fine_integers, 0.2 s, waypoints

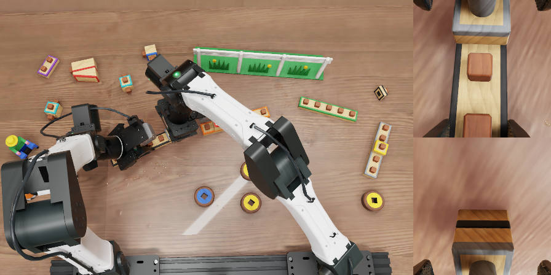R 344 120 45, -10 24 -97, -91 -42 -1, 59. L 314 190 16, 29 -64 -71, -92 -40 -1, 31. Camera 20 38 903, 33 -1 -94, -2 -100 0
34352,12017,4492,-25047,16026,3261,5855,31430,19000,1630,21588,-14119,8898,3122

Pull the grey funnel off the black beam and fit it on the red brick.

34532,11623,3442,-25034,16227,3252,5088,31423,19002,1623,21597,-14088,8892,0
